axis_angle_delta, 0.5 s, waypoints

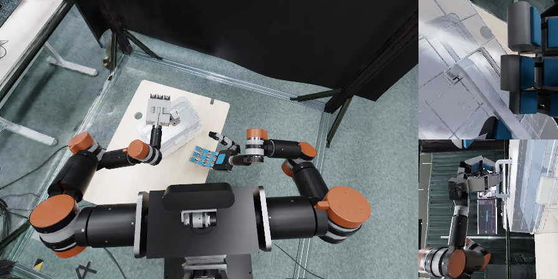R 358 -16 213, 44 77 46, 32 -61 72, 141, tips -101 -35 149, -164 -201 126, -134 -218 125, -105 -237 123. L 512 165 212, 9 17 -98, 88 44 16, 0, tips -102 75 129, -86 94 121, -48 86 87, -23 101 76. Camera -9 -26 1222, 35 -1 -94, -4 -100 -1

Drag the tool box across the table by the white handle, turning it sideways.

right position: 0.0 0.0 0.0; gripper: 14.2; thumb: 0.1 0.0 0.0; index: 0.0 0.0 0.0; middle: 0.0 0.0 0.0; ring: 0.0 0.1 0.0
left position: 7.6 -1.6 0.1; rotation: 0.02 -0.13 -0.99 31.1; thumb: 0.0 0.0 0.0; index: 0.0 0.0 0.0; middle: 0.0 0.0 0.1
